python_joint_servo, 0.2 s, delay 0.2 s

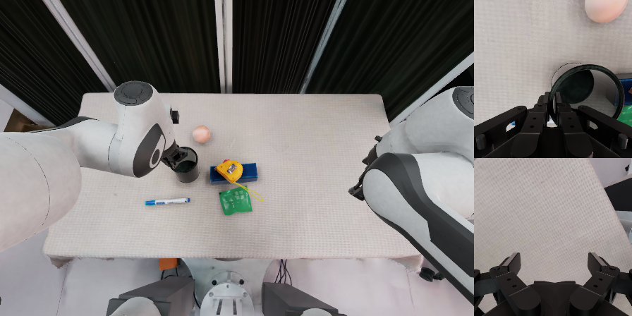R joints 30 -26 -38 -150 -19 127 80, 398 -306 240, 0 0 -100, -88 47 0, 85. L joints 13 5 -19 -144 3 146 -58, 450 204 115, -5 1 -100, 8 -100 -2, 6. Camera 198 1 840, 36 0 -93, 6 -100 2
right.servo_j([0.525, -0.449, -0.661, -2.611, -0.336, 2.219, 1.396])
right.gripper.move(0.085)
left.servo_j([0.226, 0.085, -0.323, -2.515, 0.056, 2.544, -1.014])
left.gripper.move(0.006)

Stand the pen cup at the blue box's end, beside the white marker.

left.servo_j([0.229, 0.108, -0.316, -2.540, 0.073, 2.636, -1.004])
left.gripper.move(0.000)
